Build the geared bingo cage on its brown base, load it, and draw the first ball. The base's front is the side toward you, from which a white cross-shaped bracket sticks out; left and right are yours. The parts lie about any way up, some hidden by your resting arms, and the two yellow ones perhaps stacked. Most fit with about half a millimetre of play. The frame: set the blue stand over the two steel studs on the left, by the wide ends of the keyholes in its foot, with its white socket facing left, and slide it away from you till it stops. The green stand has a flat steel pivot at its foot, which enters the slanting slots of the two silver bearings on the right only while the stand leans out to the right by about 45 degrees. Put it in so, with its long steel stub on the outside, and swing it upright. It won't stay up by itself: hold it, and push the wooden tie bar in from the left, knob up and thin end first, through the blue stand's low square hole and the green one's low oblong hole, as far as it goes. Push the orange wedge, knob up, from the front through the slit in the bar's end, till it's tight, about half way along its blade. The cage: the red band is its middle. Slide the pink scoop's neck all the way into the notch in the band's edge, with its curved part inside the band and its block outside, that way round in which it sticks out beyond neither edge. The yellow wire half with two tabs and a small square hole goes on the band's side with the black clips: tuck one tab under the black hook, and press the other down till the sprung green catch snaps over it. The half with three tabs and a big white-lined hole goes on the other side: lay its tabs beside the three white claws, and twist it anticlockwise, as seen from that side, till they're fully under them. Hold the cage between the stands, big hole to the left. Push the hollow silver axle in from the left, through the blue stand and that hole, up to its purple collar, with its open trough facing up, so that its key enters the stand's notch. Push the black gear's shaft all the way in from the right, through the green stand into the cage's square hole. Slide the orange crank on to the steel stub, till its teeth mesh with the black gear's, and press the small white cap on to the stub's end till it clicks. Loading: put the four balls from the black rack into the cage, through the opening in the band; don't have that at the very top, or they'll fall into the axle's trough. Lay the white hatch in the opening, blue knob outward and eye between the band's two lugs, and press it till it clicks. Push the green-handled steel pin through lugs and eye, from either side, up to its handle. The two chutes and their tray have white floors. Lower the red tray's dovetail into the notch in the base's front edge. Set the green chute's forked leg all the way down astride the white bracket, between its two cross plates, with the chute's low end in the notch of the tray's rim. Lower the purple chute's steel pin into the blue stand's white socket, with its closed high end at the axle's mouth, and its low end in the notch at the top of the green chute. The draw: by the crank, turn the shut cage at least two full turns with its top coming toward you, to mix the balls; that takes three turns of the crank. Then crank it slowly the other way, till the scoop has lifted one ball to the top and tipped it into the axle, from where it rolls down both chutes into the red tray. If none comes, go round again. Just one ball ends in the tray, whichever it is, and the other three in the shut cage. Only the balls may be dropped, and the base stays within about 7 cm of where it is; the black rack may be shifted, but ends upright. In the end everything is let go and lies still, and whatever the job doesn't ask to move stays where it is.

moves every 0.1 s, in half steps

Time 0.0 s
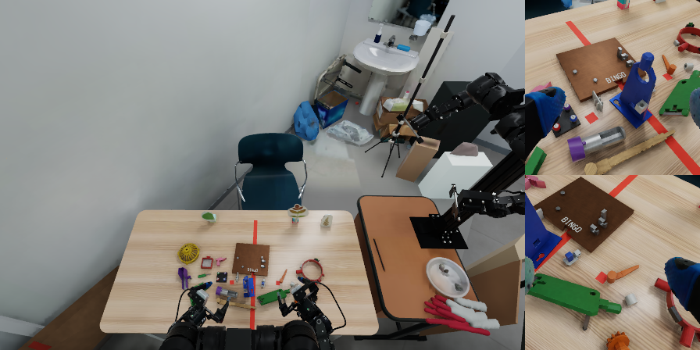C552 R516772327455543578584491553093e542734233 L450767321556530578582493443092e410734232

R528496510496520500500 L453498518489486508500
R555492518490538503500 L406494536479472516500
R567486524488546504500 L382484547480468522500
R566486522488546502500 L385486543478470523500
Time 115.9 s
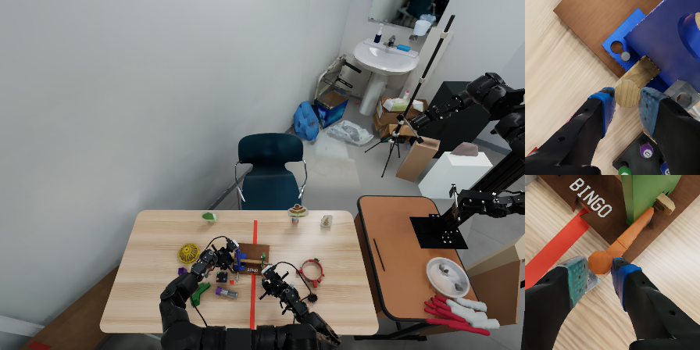C552 R492808345453568556577501564015e542749272 L454805365535587535565505424017e415737304

R501498506
R500500504
hold
hold
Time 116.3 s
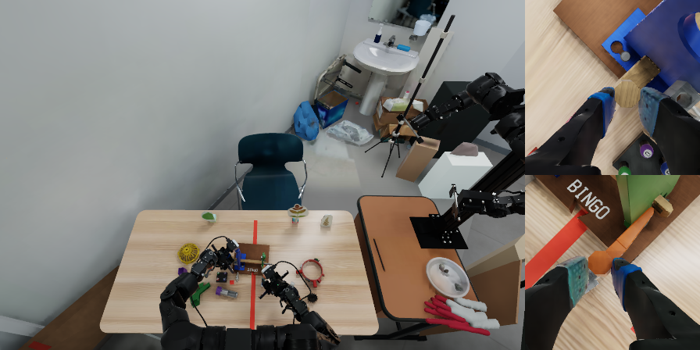C552 R492808346453568556577501564015e541749273 L454805365535587535565505424017e415737304

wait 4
R499498503
R498498505
R499498507
R499498507
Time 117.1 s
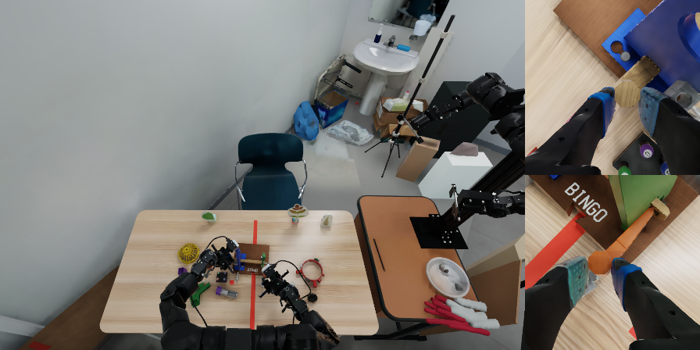C552 R492808347453568556577501563015e541749273 L454805365535587535565505424017e415737304

R499498507
R499500507
R499500507
R500500509
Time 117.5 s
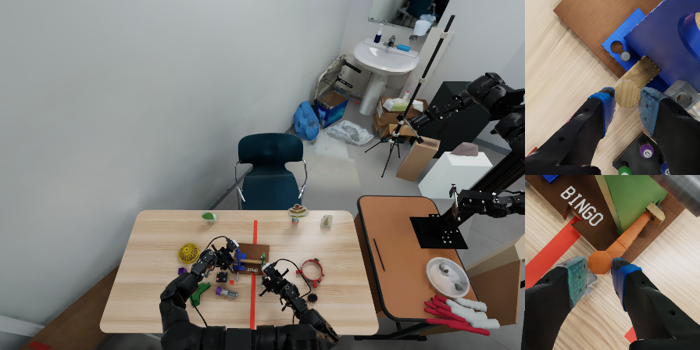C552 R492807348453568556577501563015e541749274 L454805365535587535565505424017e415737304

R499500512
R500500513
R500500513
R500500513
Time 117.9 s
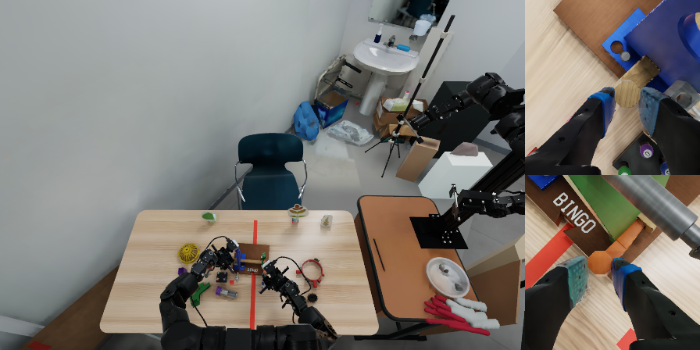C552 R493807351453568556577501563015e540749276 L454805365535587535565505424017e415737304

R499500514
R499500514
R498500513
R498500510
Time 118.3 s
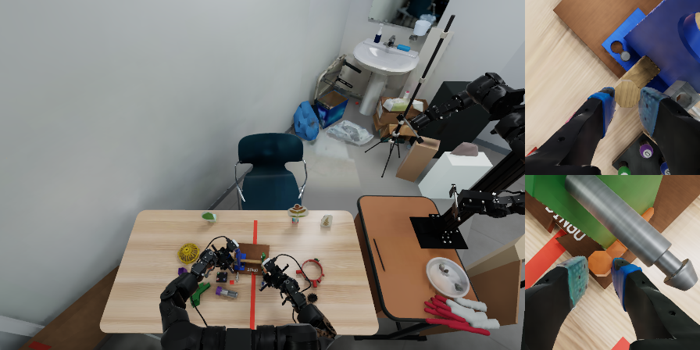C552 R493807353453568556577501564015e539749278 L454805365535587535565505424017e415737304

R500500500
R500500500
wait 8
R499502503499500498490
R496502505
R496500509
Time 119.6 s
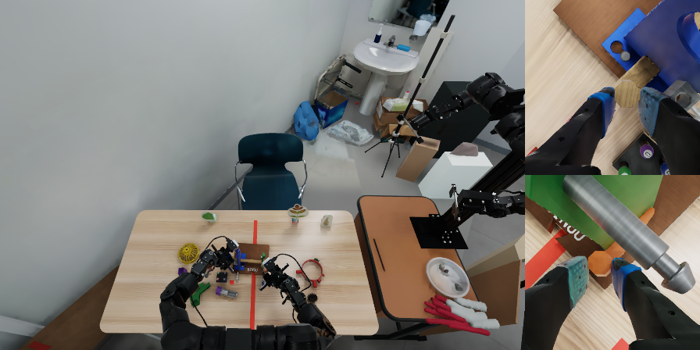C552 R493807353452568556577502564015e539749279 L454805366535587536565505424017e415737303

R497500511499498498490
R500500500500500500490
R500500500 L503502496
L503502496
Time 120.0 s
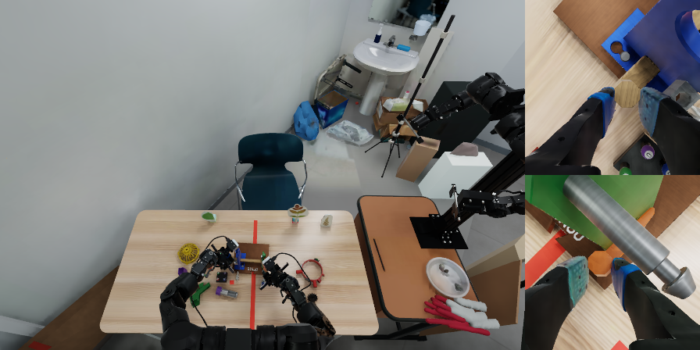C552 R493807354452569555577502564015e539749279 L454804366535587536565505425018e415737303

L501502497
L501502497
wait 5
R501500502500500500520
R500500500500500500520
R500500500500500500515
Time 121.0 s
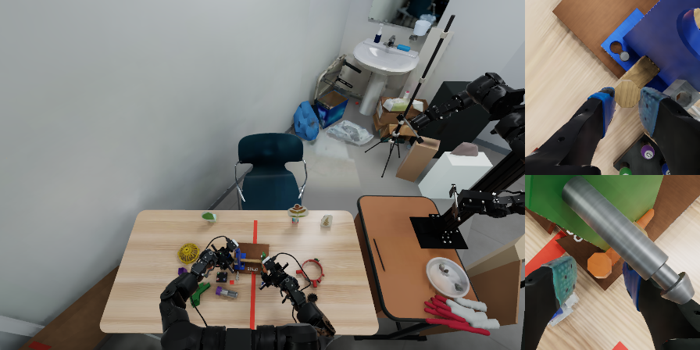C552 R493807354452568555577502564033e538749279 L454805366535587536565505424017e415737304

hold
hold
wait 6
L502502499498500501514
L502502499500500500505
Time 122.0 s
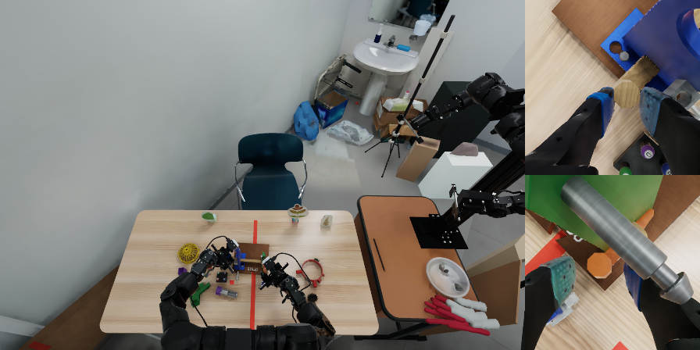C552 R493807354453568555577502564034e538749279 L454805366535587535565505424021e415737304

hold
hold
hold
hold
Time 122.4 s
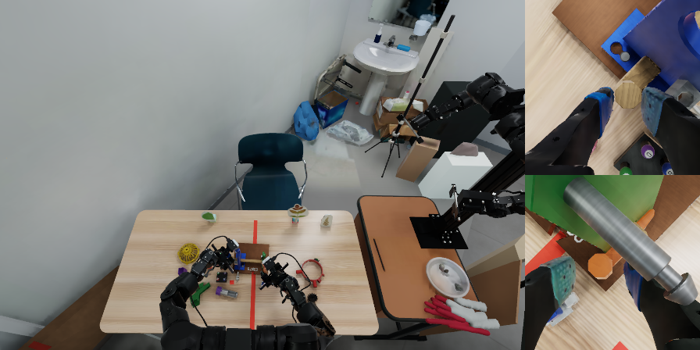C552 R493807354453568555577502564034e539749279 L454805366535587535564505424021e414737303

R511484487 L489478492
R522470473 L478456484
R491470453503484492500 L455432470513490491500
R451476438503470485500 L434420460526480482500
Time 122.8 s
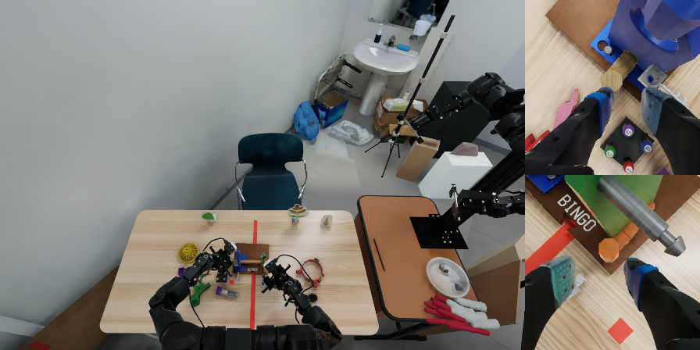C552 R492802348452570553573498569034e543748276 L453796359541583538564503423021e405734296

R414484435506460486513 L413420451531472477540
R404494438506458486513 L408424449533470476540
R399502447501458493507 L411426447535470477539
R396498453499458503500 L410428446535470477521
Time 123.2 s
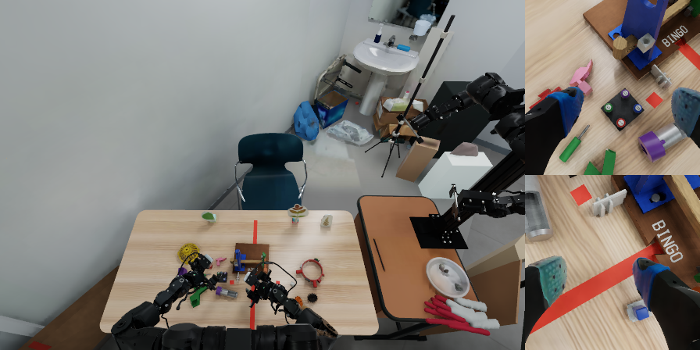C552 R472801336442572539549493587046e539749277 L439781346549561562577502437070e387722277

R400504460497458511500 L409428444533472478508
R402512459491458518500 L407430445533472480500
R423530478493472513500 L437458470520482494500
R444548493498484505500 L466492491506492506500
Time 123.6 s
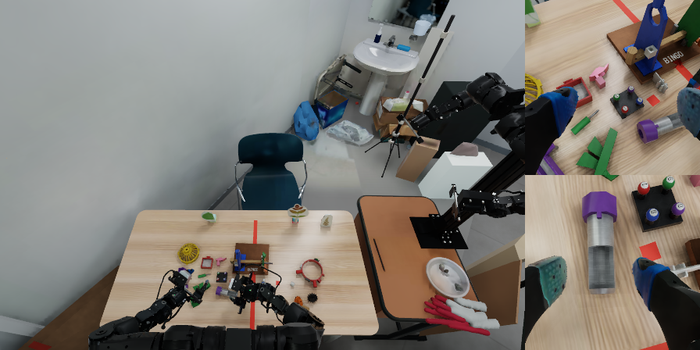C552 R454805329428566520527500596046e531752283 L428771336548544576585499447074e382706269

R474538498498492501500 L481494510505496509500
R494518501 L480494513505496509500
R500504504 L480494513506496508500
L478494514507494510500
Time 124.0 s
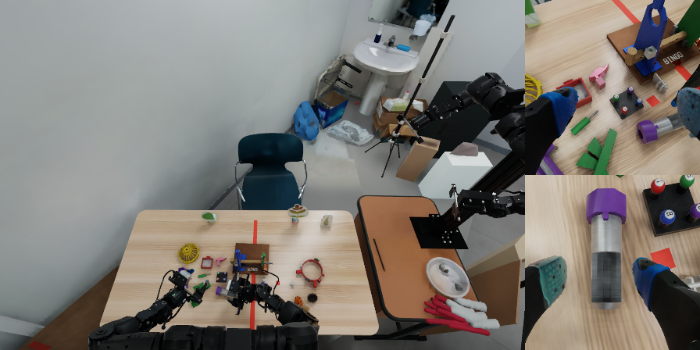C552 R452809328427566518525502597046e527752285 L427771336547543577585499448074e382706269

L485494510504496507500
L492494506
L494496506
L497498504
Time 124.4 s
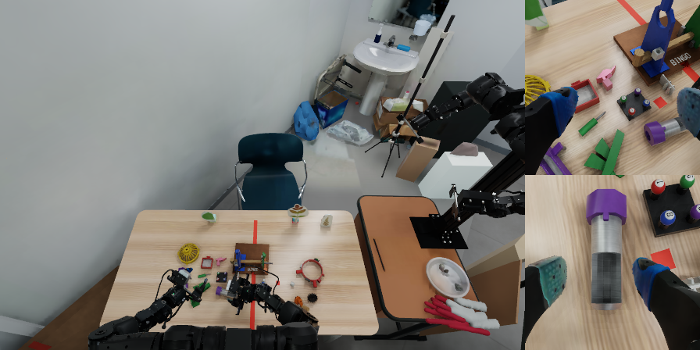C552 R452809328427566518525501597046e527752285 L426770337546543578586502449074e382706269

hold
hold
R501500502
R502500504
hold
R503500501
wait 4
R490508503
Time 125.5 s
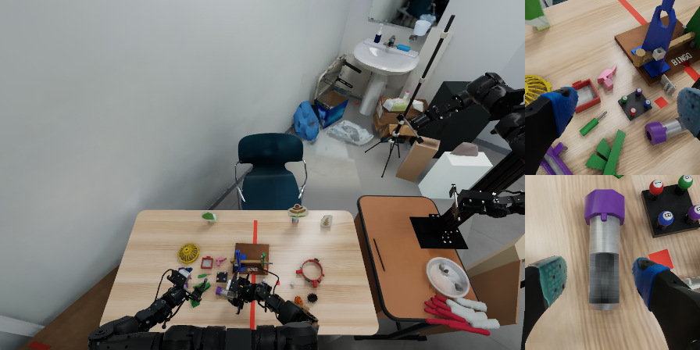C552 R452809329427566518524501597046e526752285 L426770338545543578586502449074e382706269

R480516506
R478516505
R488512502
R493510504
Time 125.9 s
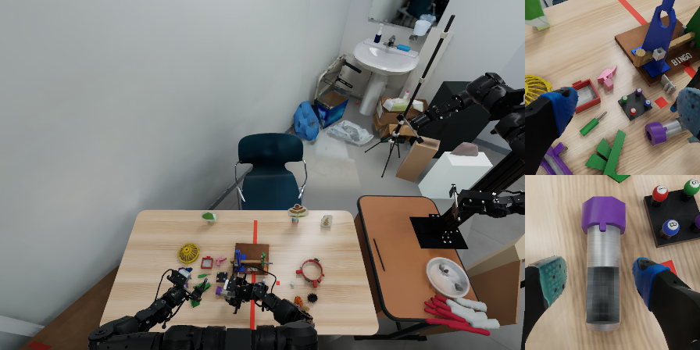C552 R448812330427566517524501597046e522752287 L426770338545543578586502449074e382706269

R491510505502500499500
R488510502
R488512504
R490512503e489494517
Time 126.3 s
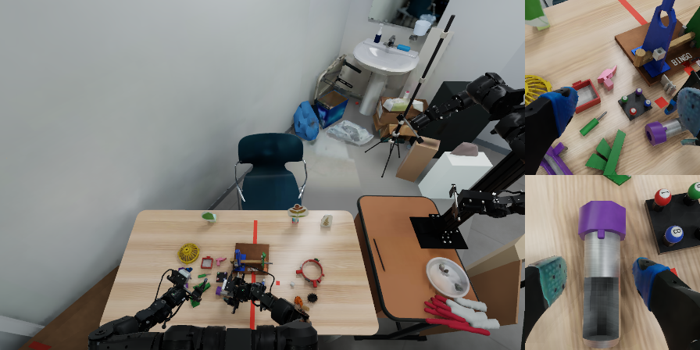C552 R446813330427566517524501597046e520752288 L426770338545543578586502449074e382706269

R493510504e491494518
R496506502501500497460
R498502501501500497460
R497500499500500500468
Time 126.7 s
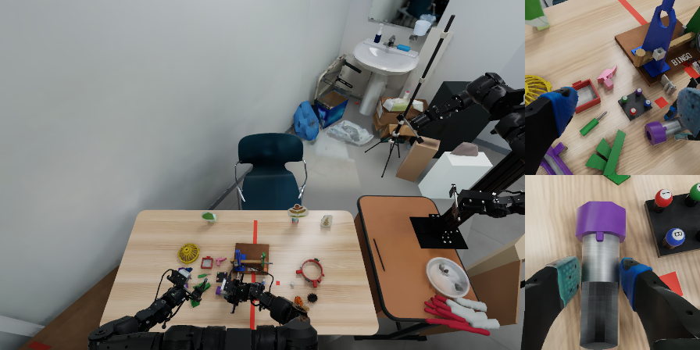C552 R446814331428567518524500597027e519752290 L426770338545543578586502449074e382706269

R500502500500500500474
R500500500500500500474
R500500500499500498474
hold
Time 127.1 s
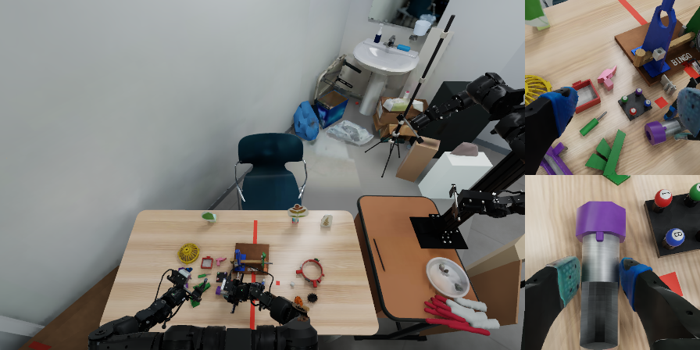C552 R445814331428567518524500597027e519752290 L426770338545543578586502449074e382706269

hold
hold
hold
R500476500
R500450500
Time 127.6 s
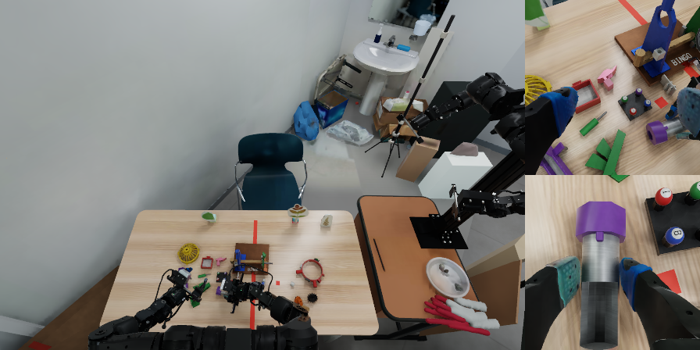C552 R446812331430569517523499597027e522751290 L426770338545543578586502449074e382707269

R526428498524484508490 L543510479495510487473
R553424490547470511490 L588518460490520473473
R579440483556462507490 L614524446486526465484
R576446478557460509490 L615526444486526465500
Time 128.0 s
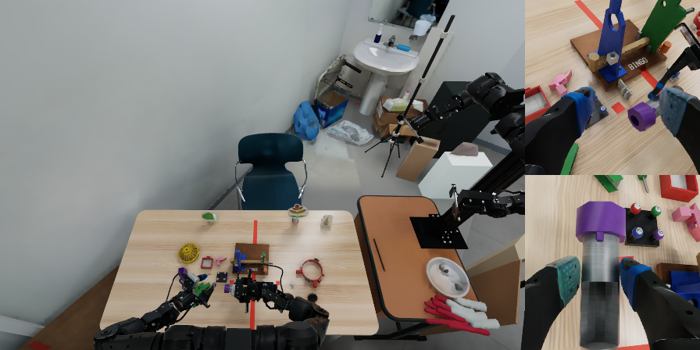C552 R458799330423559522504469595027e538746287 L442772331562538569577486438048e383713269

R577446479559460509490 L611526446487524466500
R582448484561460508490 L610528447485524467500
R581448487561458508490e562456472 L608528447485526467500
R581448487560460507490e551458468 L606526448485526467500
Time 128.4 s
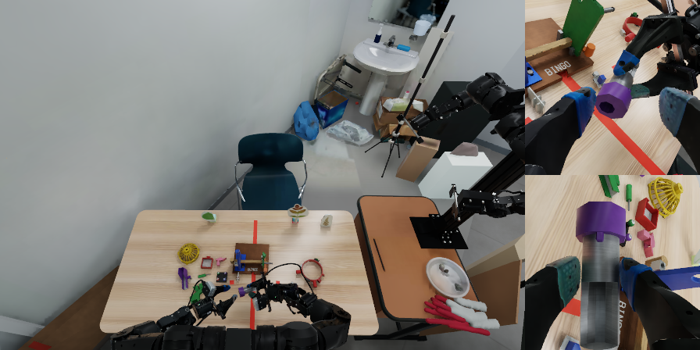C552 R475789326413545521480431570027e553737283 L464777321581527552559463428047e389727270

R582448488559462509490 L600524472490518476500e549580499
R585452482558460508490 L596526492492512484500e557576501
R552474491533478503490 L558514503494504489500
R519492501509496500490 L521508500
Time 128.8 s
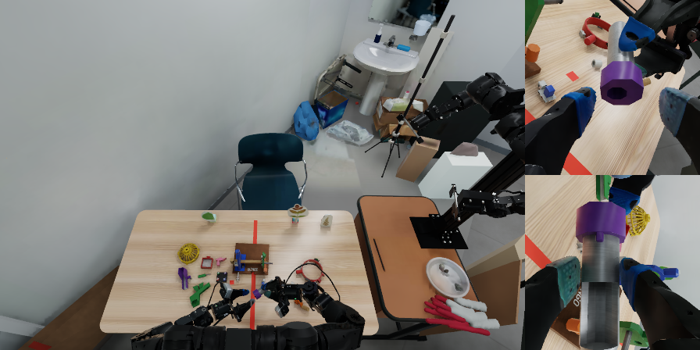C552 R488783323409538515471414541027e560730279 L480780318587520545549453426047e397740271

R496494500 L502504499
R496494500 L504502498
R496494500
R496494500
R497496499
R497496499
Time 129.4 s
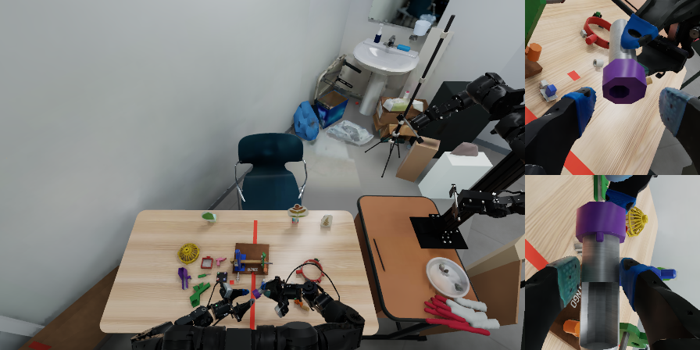C552 R488782323408537515472413540027e559730279 L479781318587520545549453426047e397740271

hold
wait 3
L509504504
L518506509
L523504508
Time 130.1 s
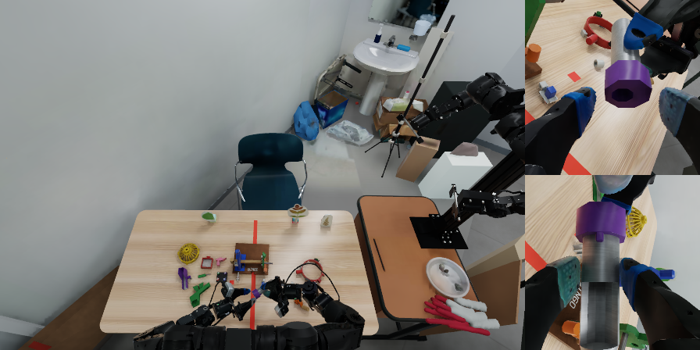C552 R488782323408536515472413540027e559730279 L481781319587521545549454426047e398741272

L514504504
L511504503
L512504505497502499500
L516502505
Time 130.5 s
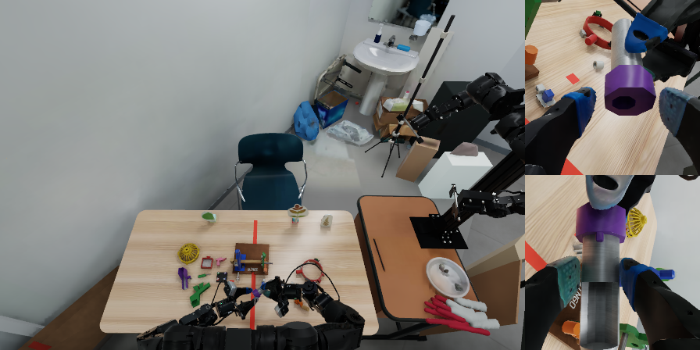C552 R488782323408536515472413540027e559730279 L483782321587521544549454426047e400743272

L514502506
L514502504
L508502503500500500460
L504500500500500500460
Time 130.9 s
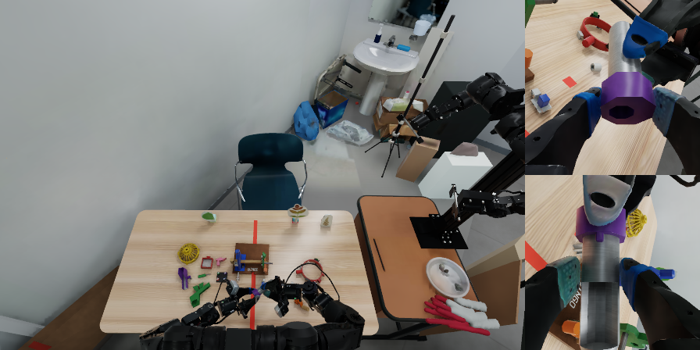C552 R488782323408537515472413540027e559730279 L485782321588520543548453426035e402744273

L501502502498498501466
L501502502498498501466
L501502502498500501466
L501502502
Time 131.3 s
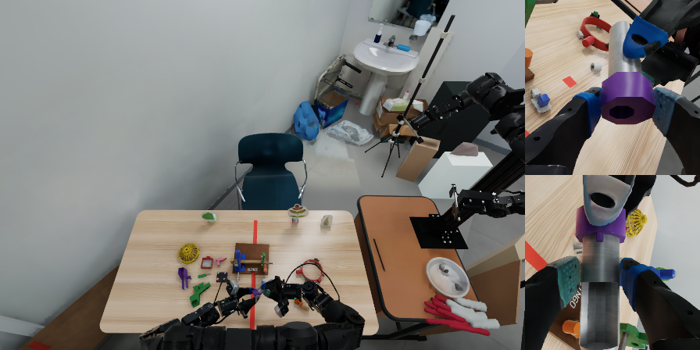C552 R488782323408537515472413540027e559730279 L485782321588521543548453426035e402744273

L502500499
hold
hold
R500500500500498500520
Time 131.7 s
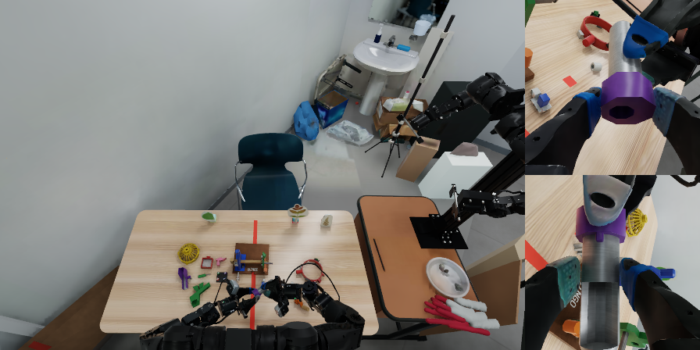C552 R488782323408537515472413540028e559730279 L486783321588521543548453426035e402744273

R500500500500500500520
R499500503502500499517
R503502505 L502494499
R505502504 L500496500
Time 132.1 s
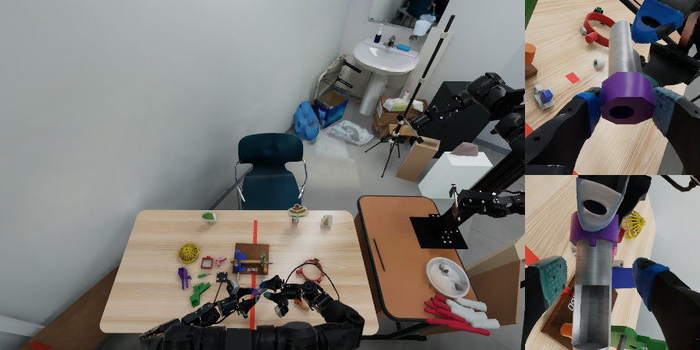C552 R487781322408536514472413540046e559730279 L485783321587523544549453427035e402744273

R504502503
hold
hold
hold
R523492497
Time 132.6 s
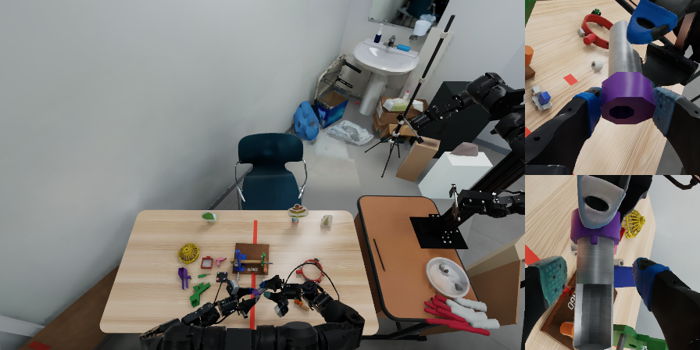C552 R488781323408536515472413540046e560729279 L485783321587522543548453426035e402744273

R546482494498502501500
R564478500482522509500
R565480504467542520500
R560488502458548524529 L506542494522506516490
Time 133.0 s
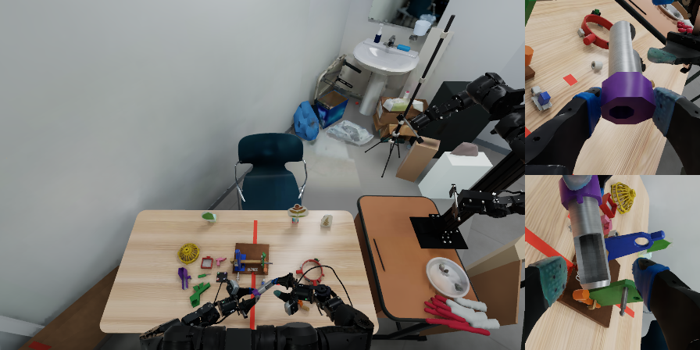C552 R500776325409531529490418556052e564724274 L486784321588521543548456424035e403744274

R551492502458548524529 L511584487544514531490
R546492505459550526517 L513608482548518540490
R546494505457550525500 L510608488548518540490
R546494505457550525500 L506592494532510526490
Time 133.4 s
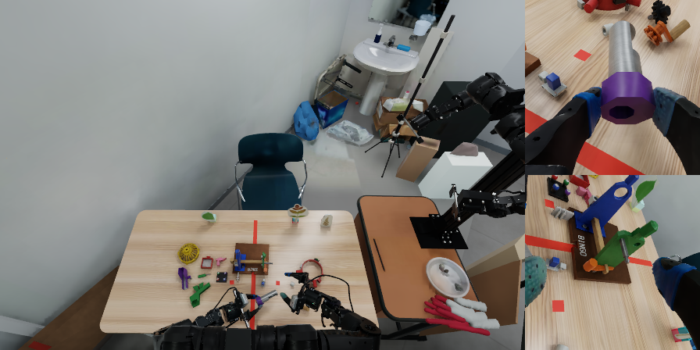C552 R511774329420526554529439573075e566718270 L488803317587529541544495410035e411750276

R547492507459550526500 L502576499516504514490e556528500
R546494505458550524500 L497546504506500508490e537518494
R546494505458550524500 L496522505
R543492504459550526500 L497506504
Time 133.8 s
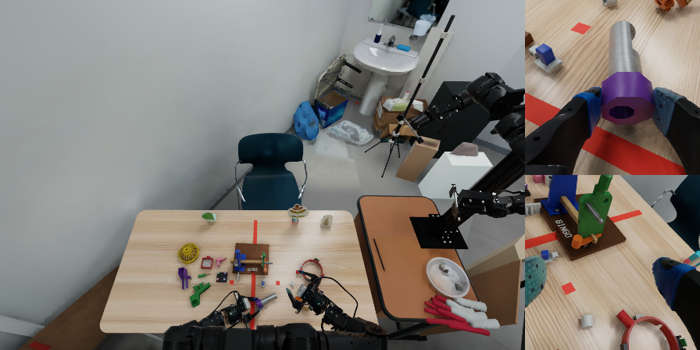C552 R521772332439531573566469568075e568711267 L488812317585532541543501410035e417753276

R543492504459550526500 L503500501
R544490506458548527500
R544490506459548526500
R523494501478528514500
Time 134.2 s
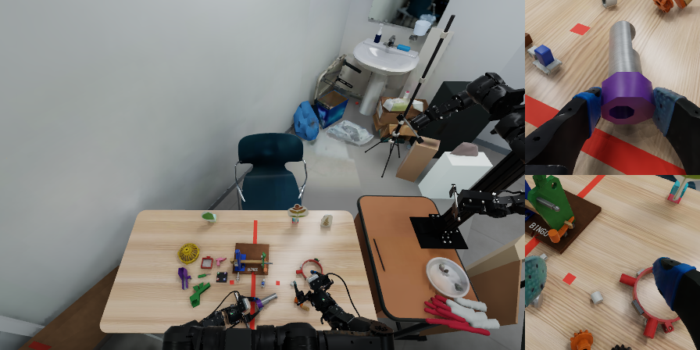C552 R531770335460543581589498545075e569703267 L488812317586531541543501410035e417753276

R500500496494506506500
R497504495
R498504496
R498504496
R498504496
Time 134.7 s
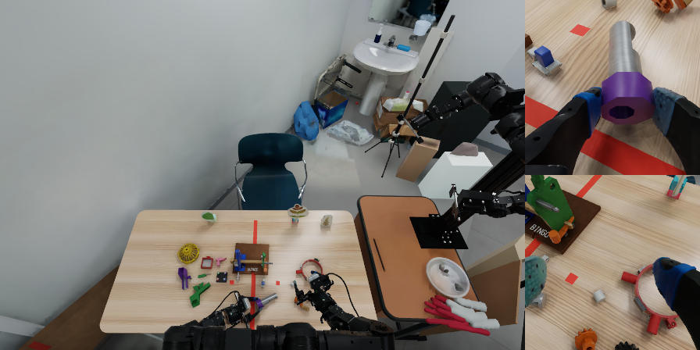C552 R531770334460544581590500544075e569702267 L488812317586531541543501410035e417753276

hold
hold
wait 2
L501506502
L501512502502502499490
